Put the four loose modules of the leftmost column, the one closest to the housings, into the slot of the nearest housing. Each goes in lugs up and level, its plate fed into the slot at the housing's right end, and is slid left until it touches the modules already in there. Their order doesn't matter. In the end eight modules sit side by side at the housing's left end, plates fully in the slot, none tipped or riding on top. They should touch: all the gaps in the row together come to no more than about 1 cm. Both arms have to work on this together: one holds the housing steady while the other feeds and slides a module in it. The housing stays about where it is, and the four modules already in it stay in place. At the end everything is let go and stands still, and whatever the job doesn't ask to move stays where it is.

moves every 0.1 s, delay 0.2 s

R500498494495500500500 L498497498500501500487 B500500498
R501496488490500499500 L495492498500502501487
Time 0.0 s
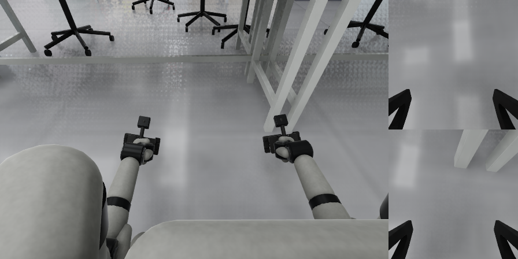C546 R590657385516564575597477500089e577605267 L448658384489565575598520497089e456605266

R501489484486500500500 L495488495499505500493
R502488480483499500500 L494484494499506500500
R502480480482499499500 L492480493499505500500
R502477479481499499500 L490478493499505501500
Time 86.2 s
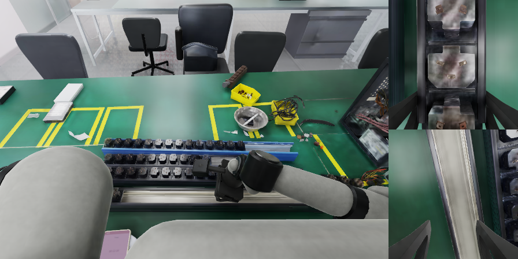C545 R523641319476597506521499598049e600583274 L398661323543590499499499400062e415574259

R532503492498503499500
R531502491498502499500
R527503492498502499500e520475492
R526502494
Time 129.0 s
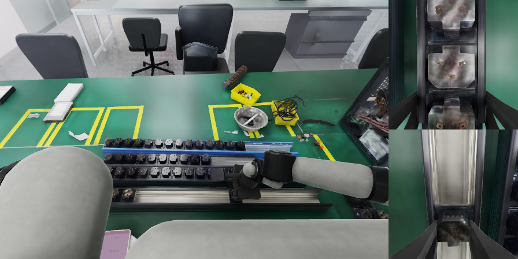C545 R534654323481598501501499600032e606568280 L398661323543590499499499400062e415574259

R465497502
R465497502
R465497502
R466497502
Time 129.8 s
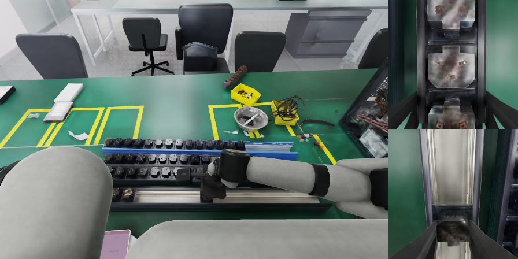C545 R510653324481598501501499600032e589579289 L398661323543590499499499400062e415574259

R465497500
R465496500
R465496501
R464496501
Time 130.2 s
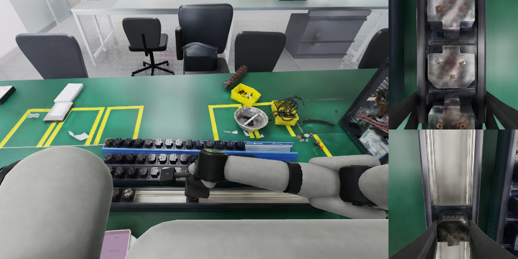C545 R499653324482598501501499600032e578582293 L398661323543590499499499400062e415574259

R464496501
R465496501
R466496501
R466496500
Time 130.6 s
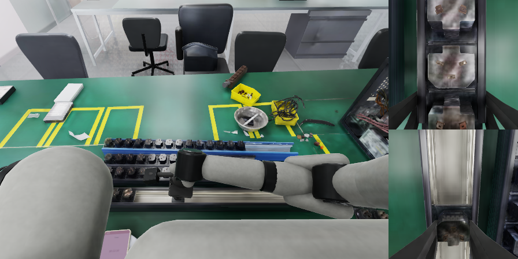C545 R488653324482598501501499600032e569584295 L398661323543590499499499400062e415574259

R466496500
R466496500e469495504
R468496500e470494504
R470496500
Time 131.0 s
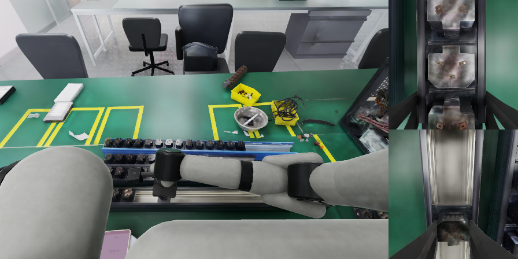C545 R475653324481598501501500600032e557585296 L398661323543590499499499400062e415574259

R480496500
R481496500
R480497500
R478496500
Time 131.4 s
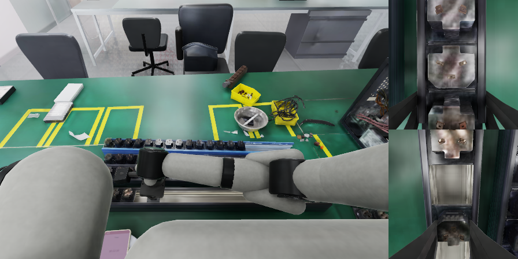C545 R468653324482598500501500600032e548583297 L398661323543590499499499400062e415574259

R485496500
R488496500
R488497500
R486497500
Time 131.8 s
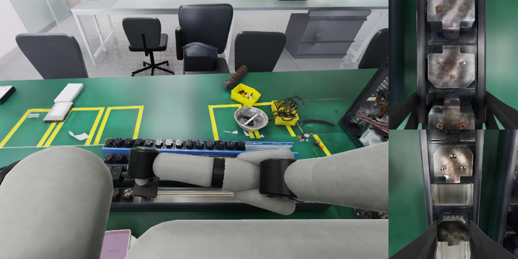C545 R463653324482598500501500600032e543583297 L398661323543590499499499400062e415574259

R487496500
R488496500
R488497500
R489497500
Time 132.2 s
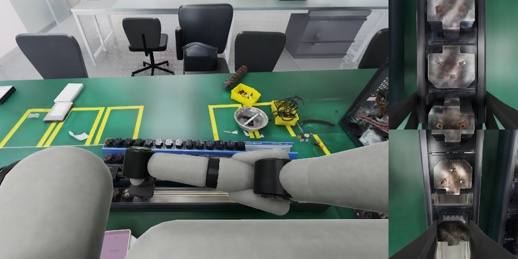C545 R460653324482598500501500600032e540582296 L398661323543590499499499400062e415574259

R491497500e493493502
R493497500e495494502
R495496500
R496497501
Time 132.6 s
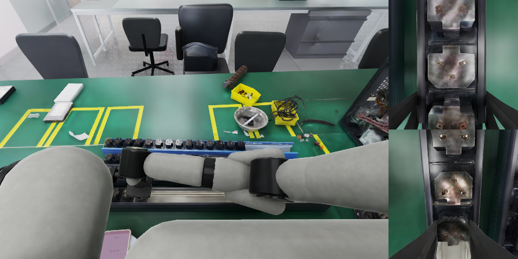C545 R458653324481598500501500600032e539582296 L398661323543590499499499400062e415574259

R496497501
R496497500
R497497500
R498498501
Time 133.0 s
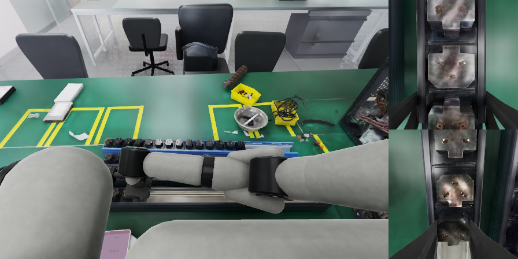C545 R458653323481598500501500600032e538581297 L398661323543590499499499400062e415574259

R498498501
R498497500
R499498500
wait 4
R500499500500500500519
R500499500500500500519
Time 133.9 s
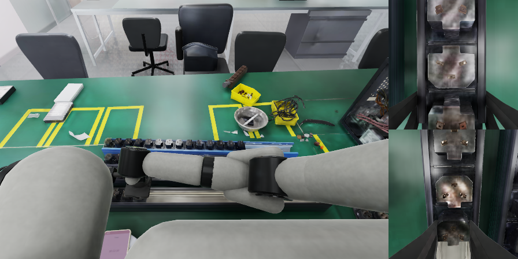C545 R457653324481598501501500600032e538581297 L398661323543590499499499400062e415574259

R500499499499501500512
hold
hold
hold
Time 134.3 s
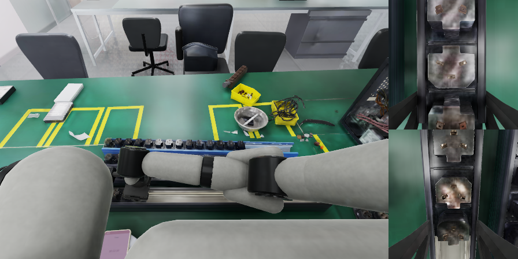C545 R457653324481598501501499600049e538581297 L398661323543590499499499400062e415574259

R505498500
R508495500
R515493501
R522493501
R525493500
R525492500
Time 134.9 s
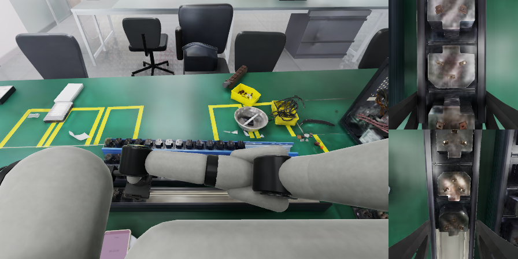C545 R459650324480598502500498600049e541581297 L398661323543590499499499400062e415574259

R526492500
R527492500
R528493499
R528493498499503498500
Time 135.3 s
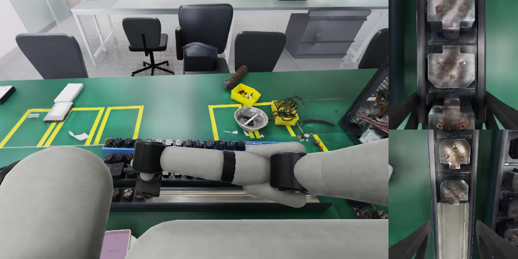C545 R467646324480598502500498600049e550581299 L398661323543590499499499400062e415574259

R530494497499504498500
R530495497499504499500e526496500
R531497496499505499500e527498498
R532498498501506498500
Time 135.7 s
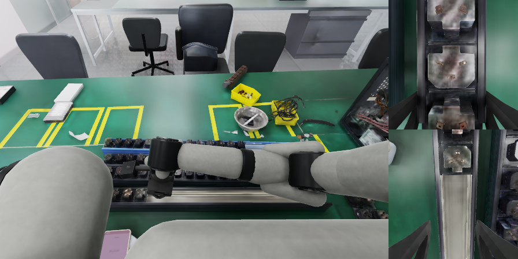C545 R476643322480598501503500600049e559580299 L398661323543590499499499400062e415574259

R532499494500506499500
R532502490499507499500
R535504490499508499500
R534503489499508499500
